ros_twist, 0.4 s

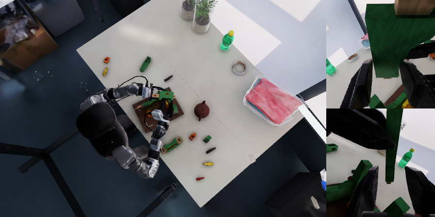R 325 -30 148, 79 60 12, 49 -74 47, 35. L 327 4 187, 70 -72 1, -67 -66 -35, 34. Camera 107 -282 1257, 15 21 -97, 79 -61 -1

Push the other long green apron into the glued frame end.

right_twist: {linear: {x: 0.011, y: 0.007, z: -0.003}, angular: {x: 0.01, y: 0.02, z: 0.00}}
right_gripper: {position: 0.043}
left_twist: {linear: {x: 0.000, y: 0.000, z: 0.002}, angular: {x: 0.00, y: 0.00, z: 0.00}}
left_gripper: {position: 0.000}
